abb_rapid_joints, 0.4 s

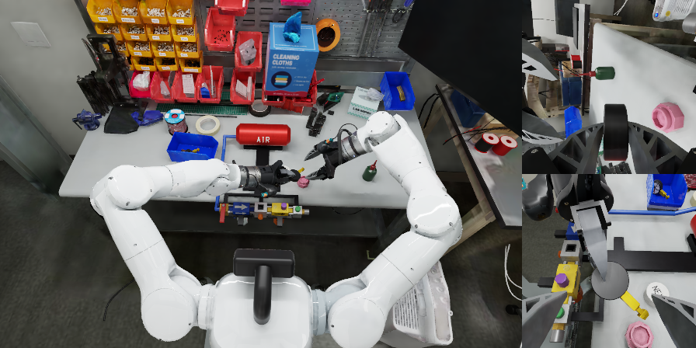R joints 36 -47 -47 -67 78 0 78, 487 -135 187, -2 70 -71, 100 1 -1, 69. L joints 143 59 -122 -105 -13 -17 20, 486 -91 139, 32 -88 -36, -11 34 -93, 18. Camera -143 2 1061, 56 2 -83, 5 -100 1
T_ROB_R: MoveAbsJ [35.5,-47.3,-47.2,-67.4,77.6,0.4,77.7], vmax, fine, tool0;
T_ROB_R: g_MoveTo 69.2;
T_ROB_L: MoveAbsJ [142.7,59.1,-122.1,-105.3,-13.1,-16.5,19.5], vmax, fine, tool0;
T_ROB_L: g_MoveTo 17.9;

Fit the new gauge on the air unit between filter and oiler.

T_ROB_R: MoveAbsJ [50.0,-19.1,-54.2,-100.2,71.6,7.6,58.5], vmax, fine, tool0;
T_ROB_R: g_MoveTo 70.1;
T_ROB_L: MoveAbsJ [133.4,56.8,-121.2,-111.9,-32.5,-15.8,4.0], vmax, fine, tool0;
T_ROB_L: g_MoveTo 0.0;
